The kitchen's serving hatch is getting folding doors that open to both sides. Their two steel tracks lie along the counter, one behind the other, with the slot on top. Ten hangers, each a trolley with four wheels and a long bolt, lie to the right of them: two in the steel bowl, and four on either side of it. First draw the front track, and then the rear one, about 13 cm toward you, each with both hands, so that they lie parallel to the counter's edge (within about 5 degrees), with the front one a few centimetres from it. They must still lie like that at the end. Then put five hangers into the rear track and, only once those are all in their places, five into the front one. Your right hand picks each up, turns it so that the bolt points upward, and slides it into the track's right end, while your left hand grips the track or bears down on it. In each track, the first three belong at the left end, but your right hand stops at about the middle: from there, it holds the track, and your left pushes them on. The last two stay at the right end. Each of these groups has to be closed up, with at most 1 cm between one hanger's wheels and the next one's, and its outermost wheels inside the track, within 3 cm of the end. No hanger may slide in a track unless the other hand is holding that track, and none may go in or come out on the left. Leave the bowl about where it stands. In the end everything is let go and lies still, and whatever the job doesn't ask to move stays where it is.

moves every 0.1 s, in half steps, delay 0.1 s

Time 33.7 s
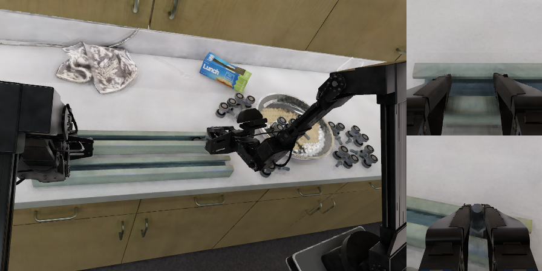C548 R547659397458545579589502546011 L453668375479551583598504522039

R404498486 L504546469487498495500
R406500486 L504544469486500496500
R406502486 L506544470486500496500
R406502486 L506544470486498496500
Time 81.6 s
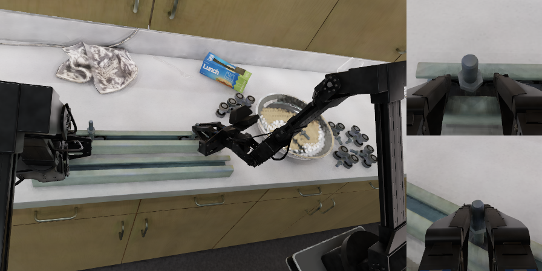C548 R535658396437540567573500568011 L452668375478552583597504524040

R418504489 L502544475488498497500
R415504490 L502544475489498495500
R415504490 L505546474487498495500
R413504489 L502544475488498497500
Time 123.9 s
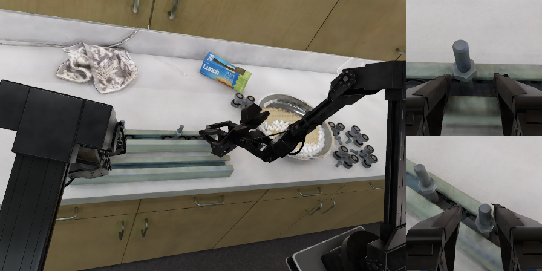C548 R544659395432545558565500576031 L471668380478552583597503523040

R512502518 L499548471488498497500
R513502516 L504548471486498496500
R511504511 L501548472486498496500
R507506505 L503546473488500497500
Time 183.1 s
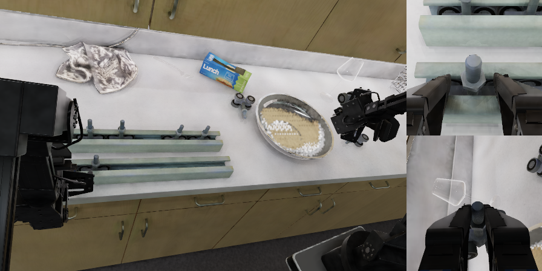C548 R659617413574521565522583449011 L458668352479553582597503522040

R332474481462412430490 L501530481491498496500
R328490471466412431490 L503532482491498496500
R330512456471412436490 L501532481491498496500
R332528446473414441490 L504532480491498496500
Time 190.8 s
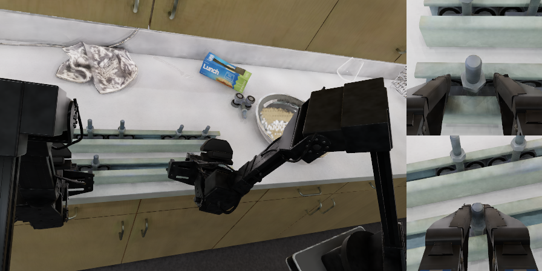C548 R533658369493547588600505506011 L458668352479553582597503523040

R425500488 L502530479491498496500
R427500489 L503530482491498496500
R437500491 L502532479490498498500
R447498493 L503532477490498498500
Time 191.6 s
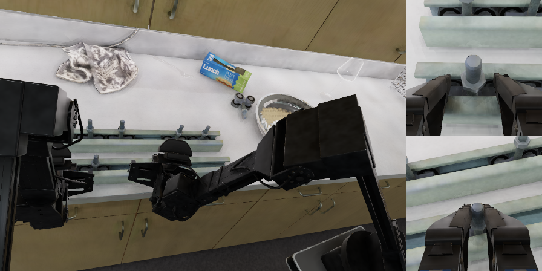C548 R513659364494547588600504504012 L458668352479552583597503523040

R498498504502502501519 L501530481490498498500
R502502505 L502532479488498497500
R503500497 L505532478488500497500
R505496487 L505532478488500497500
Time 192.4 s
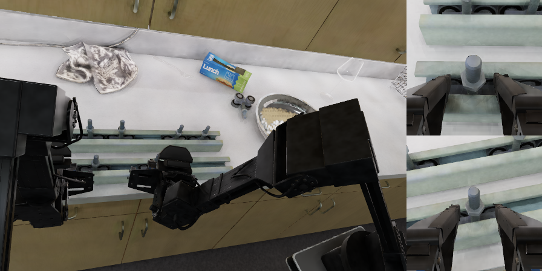C548 R515659360493547588600503506033 L458668351479555581597503522040

R623496543493488497500 L511456474
R644502559492490494500 L514450471
R652506562490488493500 L544458477
R651510555488486493500 L573472485
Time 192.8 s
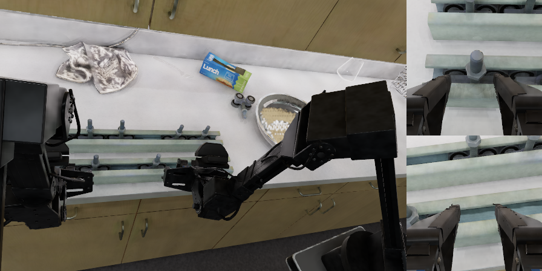C548 R535659366488551585599502513033 L459661346479557579597503524040

R630516542489486495500 L612486506
R610520531491488496500 L630496520501502503500
R570528514494492498500 L641500531
R544542499495496496500 L642502538
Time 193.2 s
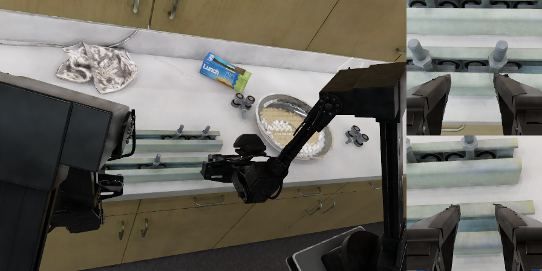C548 R555662375482555582598501520033 L477659347479557579597504523040

R522550490 L639510537
R515550491 L640510538
R512540497 L623508532
R512532497 L606508525
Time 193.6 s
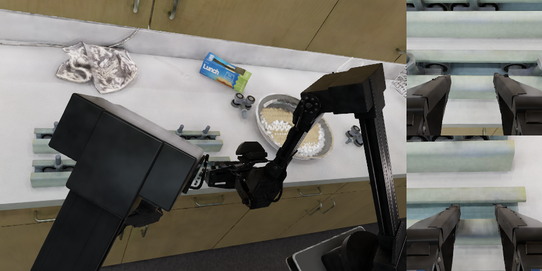C548 R557668374481555581597500523033 L501659353479557580597505522040

R516528494 L569506516
R518526488493504497500 L537504511
R519526486491504496500 L517504507
R520524484491504496500 L509502508
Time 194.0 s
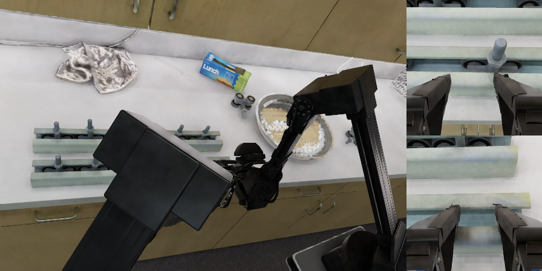C548 R557669376480553583597501523033 L511660355478557579597504524040

R521524485491504496500 L510502507
R521526485491504496500 L508502506
R521526485491504496500 L509502504
R520524484491504496500 L507502503
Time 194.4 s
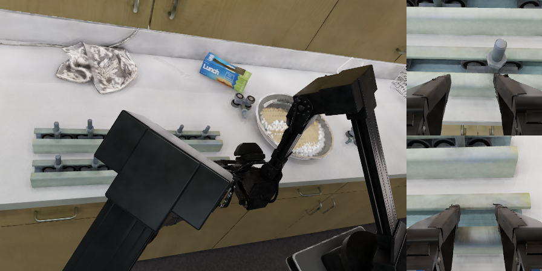C548 R556669376480553583597501523033 L511660355478557579597504524040

R520524484491504496500 L507500503
R521524485491504496500 L504500502
R521526485491504496500
R520524484491502496500
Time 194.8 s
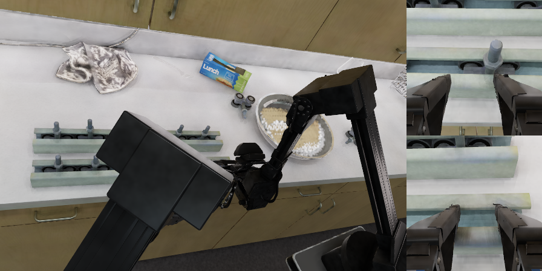C548 R556669376480553583597501523033 L512661355479557579597504523040

R520524484491504496500
R521526485491504496500 L503502508
R520524484491504496500 L505506513
R521524485491504496500 L507510529
R520524484491504496500 L506514542
R520524484491504496500 L501514544
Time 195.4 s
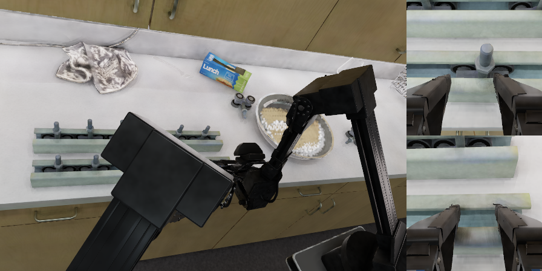C548 R556669376480553583597501523033 L514662358479557580597504522040

R520524484491504496500 L492512540
R520524484491504496500 L473508523
R520524484491504496500 L460504512
R521524485491504496500 L440502498
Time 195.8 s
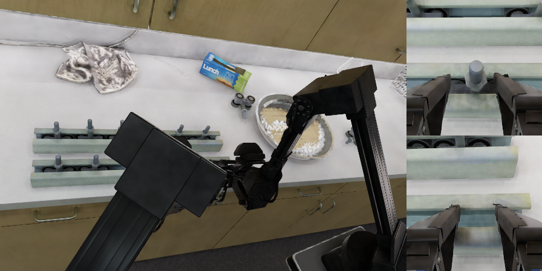C548 R556669376480553583597501523033 L514664364480557580598504522040

R521524485491504496500 L423504487
R520524484491502496500 L412500482
R520524484491504496500 L404494486
R521524485491504496500 L414490488
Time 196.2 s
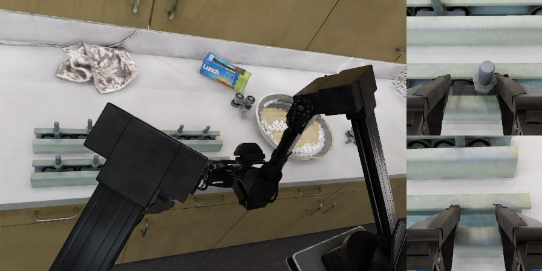C548 R556669376480553583597501523033 L504666362481557580598504521040

R520524483491502496500 L429488489
R522524483491504496500 L451486492
R521524485491504496500 L463486495
R520524484491504496500 L474486495
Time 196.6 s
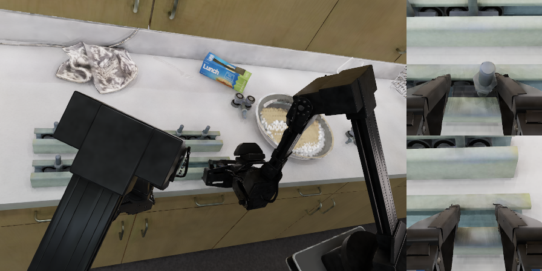C548 R556669376480553583597501523033 L495666360480557580598504521040

R520524483491504496500 L476488496
R520520483491504496500 L483486493501494498500
R520518483491504496500 L494484493501494498500
R520502483491504496500 L503478482501494498500
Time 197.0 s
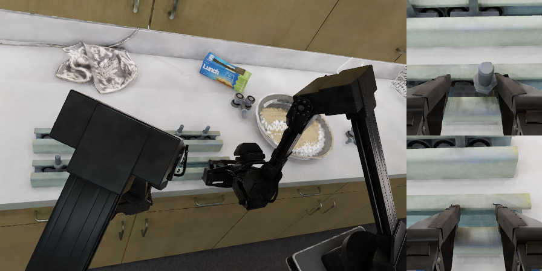C548 R556669376480553583597501523033 L495666360481557580598504521040

R520486483491504496500 L516474468
R516462487492500499500 L501470457
R505440498497496501500 L482470451
R488416523503484508500 L461476460
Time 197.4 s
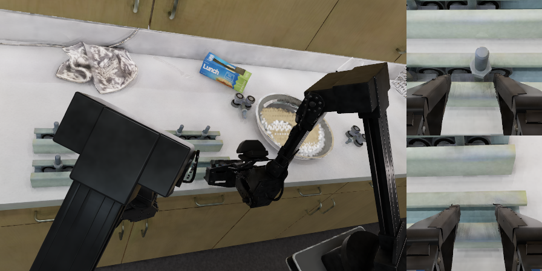C548 R557665374480556580597501524033 L497663355480558579598504521040

R473404547508472512500 L449480472
R477388579515460511531 L457486484
R486382596522452505531 L469490491
R517384614531450494519 L485492494
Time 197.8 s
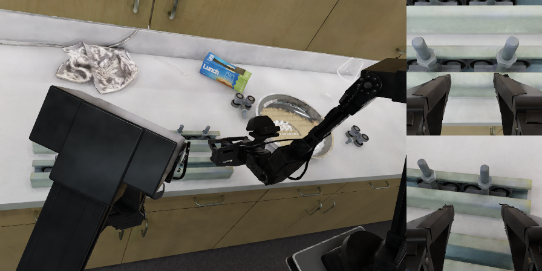C548 R551648383460549577590505543053 L491662351480557579598504522040

R543392618536450481500 L491490496
R583416617536454465500 L489490495
R610436614536460456500 L489490495
R637462603532468450500 L491494496
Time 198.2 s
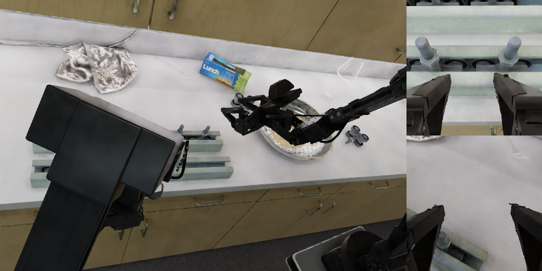C548 R558632402443541572572483567064 L491661350480557580598504522040

R649478593527474446500 L494498498
R662494579521480444500 L496498498
R666508570515484443500
R671524557511488444500
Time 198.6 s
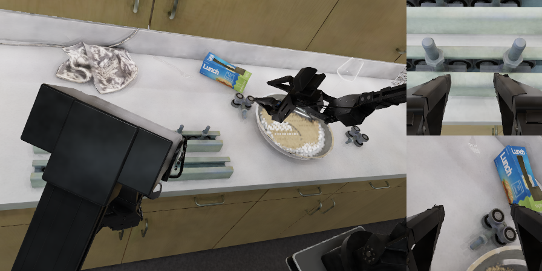C548 R583628418445547569549451572064 L490660350479557579597504523040

R675530548508490445500
R680534541504492445500
R682538531501494446500
R681542524499496445500
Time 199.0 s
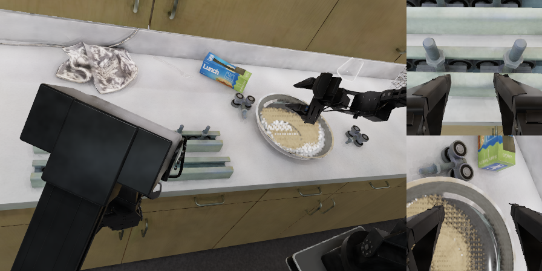C548 R613634426458561568523435572064 L490660350479557580597503523040

R681542518498494447500
R683542510497494446500
R683544503495494446500
R683546499493494445500
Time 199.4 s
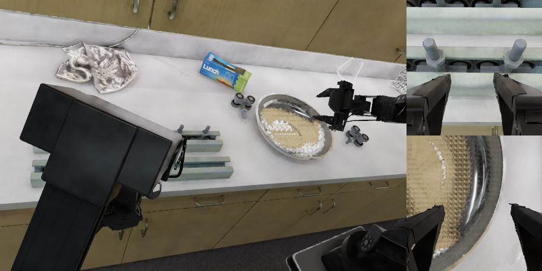C548 R642641429476572565496433574064 L490660350479557580597504523040

R681548494491490444500
R679550489489488443500
R678554484487488443500
R668556482487484443500
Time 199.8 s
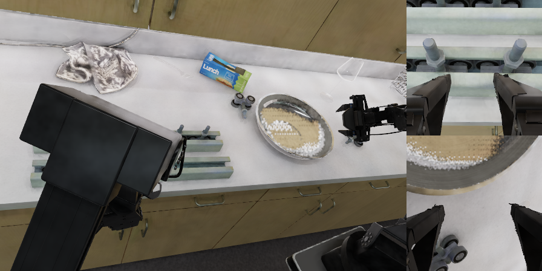C548 R671651428497581559468444576064 L490660350479557580597504523040

R657556482487484444500
R618538487490486457500
R582524491493492471500
R549506497498498484500
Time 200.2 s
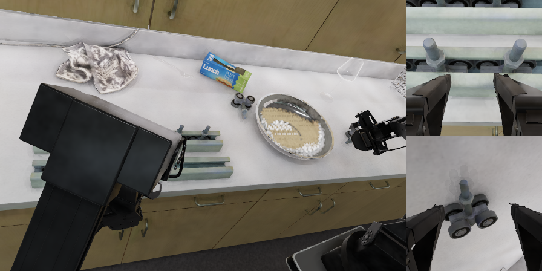C548 R694661425515584552446463576064 L490660350479557580597504523040

R527496503501500492500
R518490503
R516492503
R516490503
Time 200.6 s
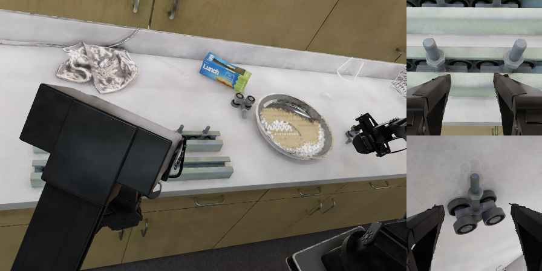C548 R697662424517584551443466575064 L490660350479557580597504523040

R516488503
R510492502
R509494499
R507496499
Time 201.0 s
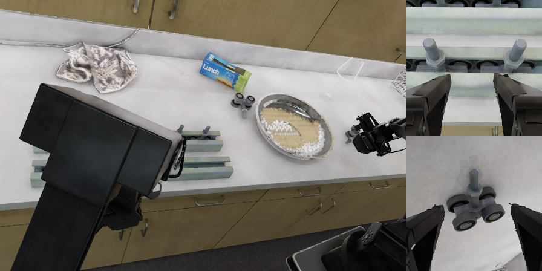C548 R698661425518584552443466575064 L490660350479557580597504523040

R504496500
hold
R502496501
R499496502
hold
R501510507500500500460
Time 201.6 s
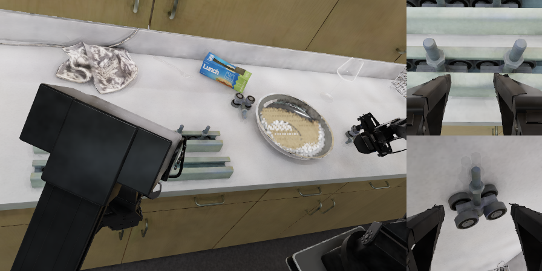C548 R698661425519583552444466575064 L490660350479557580597504523040

R503522512500500500460
R505546519500500500472
R505564524500498500491
R504566526
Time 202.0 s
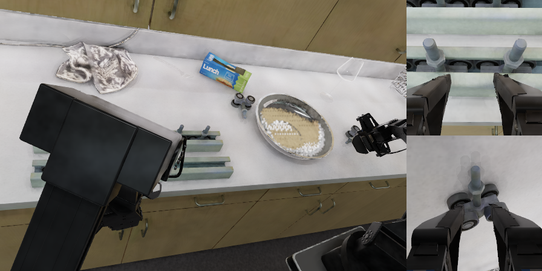C548 R700664427520583553444465575024 L490660350479557580597504523040

R504562528
R500550526
R499544523
R493530517
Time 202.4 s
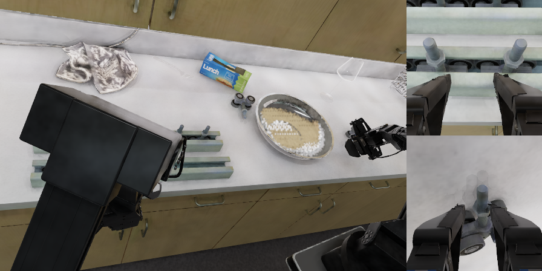C548 R703673431520582553444465575023 L490660350479557579597504523040

R494518508
R491510505
R494506504
R493506501
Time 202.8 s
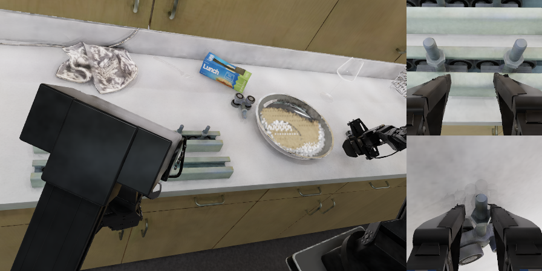C548 R703676433520582553444465575023 L490660350479557579597504523040

R493508501
R495504502
R495504502
hold
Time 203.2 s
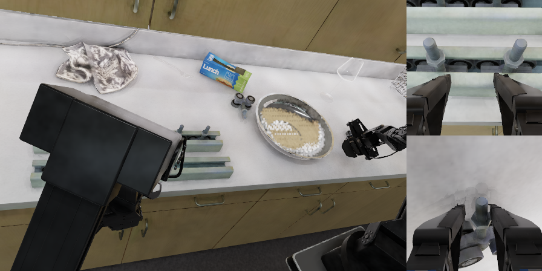C548 R702676433519583553444465575023 L490660350479557579597504523040

hold
hold
hold
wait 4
R501500498500500500476
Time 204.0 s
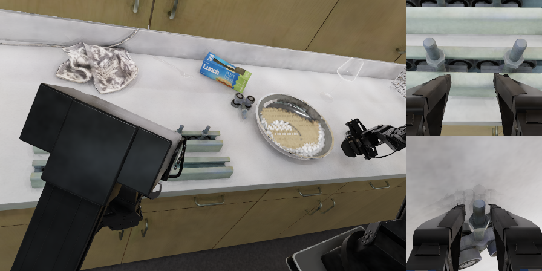C548 R702676433519583553444465575023 L490660350479557579597504523040

R501500498499500502476
R501500498500500500489
R501500498500500500489
R501500498499502502489
R501496498
R503494499
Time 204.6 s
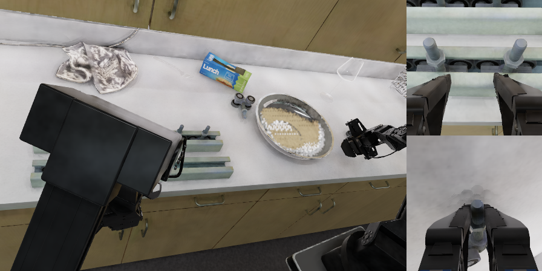C548 R702676433519583553444465575011 L490660350479557579597504523040

R500476500 L492500499
R503456499 L484502497
R496422500502500501490 L464502493
R491390507504500502490 L448502489
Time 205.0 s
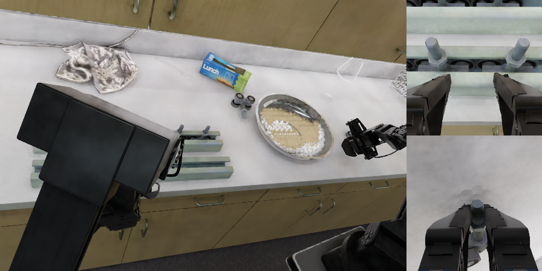C548 R700676432517584551445466576011 L488661349480557580597503522040

R463356515510502507490 L447502493
R436334523514502513490 L453502498
R397342524517502522490 L470502515
R369356518516502529490 L481506529
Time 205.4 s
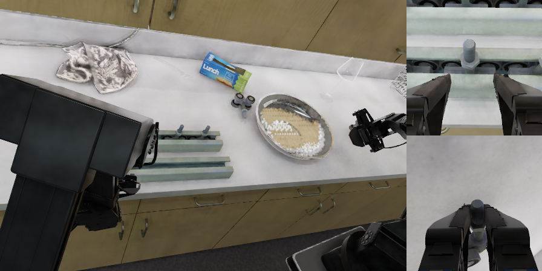C548 R692661430511585551450460577011 L480661349479557579597503523040

R352378507515502537490 L488514534
R344394499513502540490 L492524534
R341410491512504544490 L493534521
R338418488509506545490 L498540510
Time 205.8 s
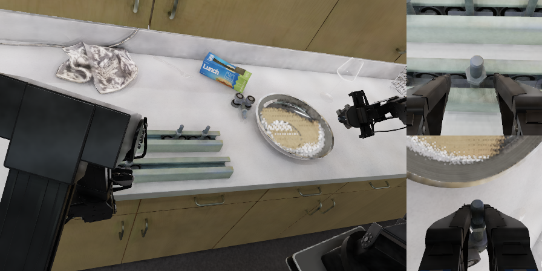C548 R665646429491583555463446576011 L478663353479557579597503523040

R335426485508506549490 L502542505
R335432480507506551490 L498542504
R335436474505508554490 L500540500
R334438471505510556490 L501542492
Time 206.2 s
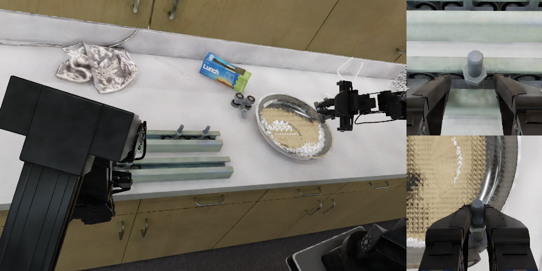C548 R635639424469577556484437576011 L478667355479555581597503523040

R336440466500514561490 L501538487
R334442462500514563490 L501536483492500499500
R333442458497518568490 L501534481490500498500
R336444452495524574490 L500534480490500498500
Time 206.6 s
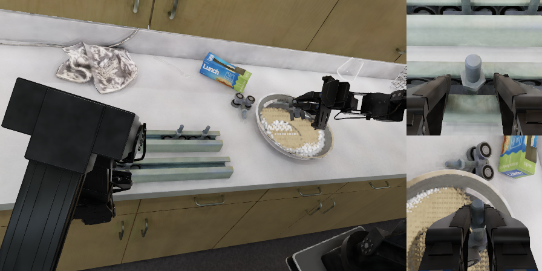C548 R606632416448563558513439578011 L478668356479553582597503522040

R344448447490534580490 L500534480490500498500
R355454443487542583490 L500536478490500498500
R390476443482556579490 L501534481490498498500
R420494442480564574490 L500536478490498498500
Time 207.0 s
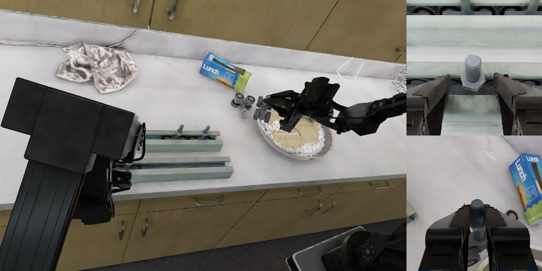C548 R579627406436541566553462575011 L478668356480553582597503522040

R477532442476576557490 L500534478490498498500
R515560439475582544490 L500534478490498498500
R558594429474582521490 L502534479490500498500
R583608422474580504490 L500534480490498498500
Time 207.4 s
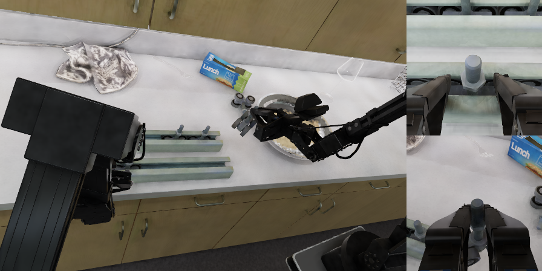C548 R573632396458533584588495547011 L478668356480553582597503522040

R578600433480562491490 L500534480490498498500
R564590442486544487490 L502534479490500498500
R534572465493524491490 L502534479490500498500
R512562477497510492490 L500534478490500498500
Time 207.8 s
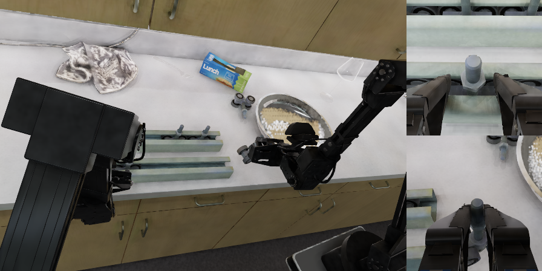C548 R584649386489544589599497514011 L478668356479553582597503522040

R499548487 L500534478490498498500
R494536493 L502534479490498498500
R496522498 L500534478490498498500
R497510497 L500534480490498498500
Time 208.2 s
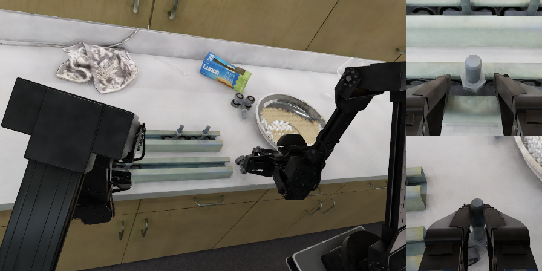C548 R584656384493546589599495511011 L478668356480553582597503522040

R499506497 L500534480490498498500
L500534478490498498500
L500534478490498498500
R502502496 L500534478490500498500
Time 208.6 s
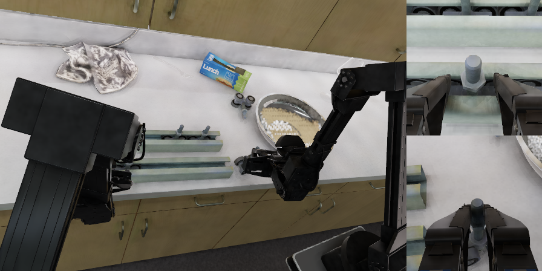C548 R584657384493545589599495511011 L478668356480553582597503522040

L500534480490500498500
L500534478490498498500
L502534479490498498500
L502534479490500498500
